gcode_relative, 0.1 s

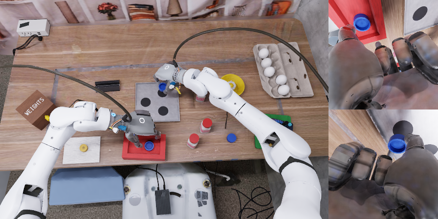R 604 1 56, 1 0 -100, -90 -43 0, 33, tips -51 -142 232, -49 -186 232, -19 -137 131, 1 -142 128, 18 -151 119. L 357 75 91, 1 1 -100, 44 -90 0, 54, tips -84 133 223, -85 199 223, -42 139 132, -21 145 131, -2 149 119. Camera 102 24 1036, 37 -2 -93, -6 -100 0

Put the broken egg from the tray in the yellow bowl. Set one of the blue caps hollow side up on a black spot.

T1 G91 G1 X-0.9 Y-0.3 Z-9.9 A0.0 B0.0 C0.0 S24.0
T2 G91 G1 X-1.9 Y-0.2 Z-12.2 A0.0 B0.2 C-0.1 S53.0
